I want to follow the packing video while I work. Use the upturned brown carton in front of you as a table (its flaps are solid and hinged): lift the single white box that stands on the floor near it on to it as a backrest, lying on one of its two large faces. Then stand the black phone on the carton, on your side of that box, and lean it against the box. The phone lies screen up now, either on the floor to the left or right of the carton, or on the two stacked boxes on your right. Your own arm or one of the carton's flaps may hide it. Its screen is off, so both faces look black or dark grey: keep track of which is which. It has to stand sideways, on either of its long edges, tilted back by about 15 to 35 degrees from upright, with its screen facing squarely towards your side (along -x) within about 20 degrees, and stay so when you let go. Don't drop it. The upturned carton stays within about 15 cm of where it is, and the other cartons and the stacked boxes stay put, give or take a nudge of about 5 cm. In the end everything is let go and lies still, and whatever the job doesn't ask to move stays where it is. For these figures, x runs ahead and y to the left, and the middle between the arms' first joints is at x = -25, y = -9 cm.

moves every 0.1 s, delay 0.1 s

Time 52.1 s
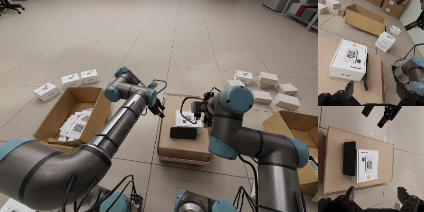C546 R556629363503581558504442581087 L512652378570566471494464407088

hold
hold
hold
hold
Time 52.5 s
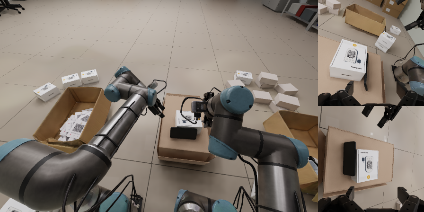C546 R556629363503581558504442581087 L512652378570566471494464407088

hold
hold
hold
hold
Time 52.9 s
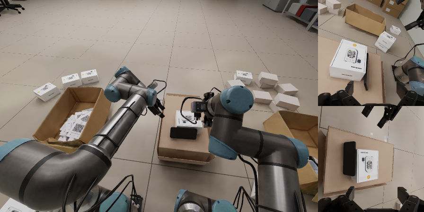C546 R556629363503581558504442581087 L512652378570566471495464407088

done
